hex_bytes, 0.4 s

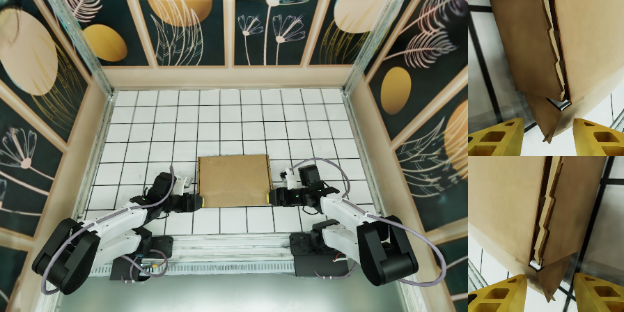R 153 918 332, -69 69 19, 72 66 23, 37. L -124 919 314, 67 70 24, 74 -65 -17, 36. Camera 951, 1 87 49, 100 -1 0

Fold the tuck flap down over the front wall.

81283B7F17FC8217D5AE18137C47F57F2824828AE4
